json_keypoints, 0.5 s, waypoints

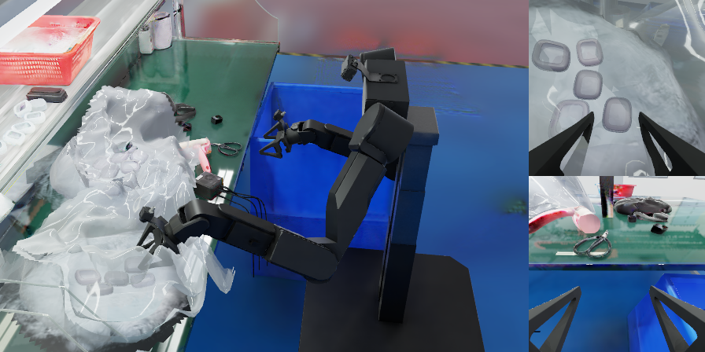R 368 -227 4, 92 0 -39, 1 -100 1, 99. L 552 528 129, 77 33 -55, 41 -91 1, 64. Camera 103 1563 1107, 12 -82 -56, -99 -15 0
{"right": {"points": [257.0, -227.1, 50.4, 367.3, -167.5, 3.3, 368.0, -286.8, 4.9]}, "left": {"points": [460.1, 488.3, 194.9, 569.1, 489.8, 129.4, 535.0, 566.7, 128.4]}}

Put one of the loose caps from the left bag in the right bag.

{"right": {"points": [256.9, -227.1, 50.4, 367.3, -167.1, 3.1, 367.9, -287.1, 4.8]}, "left": {"points": [472.6, 492.3, 176.9, 579.2, 496.4, 109.5, 547.7, 567.7, 109.2]}}
